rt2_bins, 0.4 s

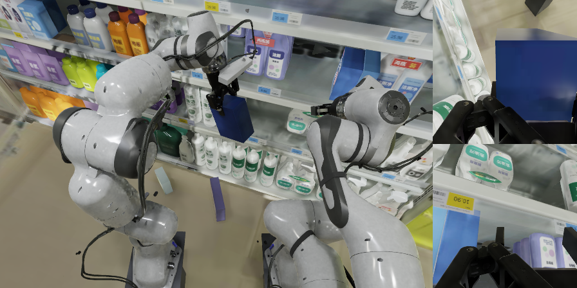R 333 -335 881, 69 7 -72, -11 99 -2, 70. L 413 -19 802, -21 -27 -94, -78 63 0, 68. Camera -319 -20 1559, 60 4 -80, 3 -100 -3

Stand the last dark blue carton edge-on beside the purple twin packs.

0 122 208 93 120 153 211 0 128 128 128 128 128 128 173
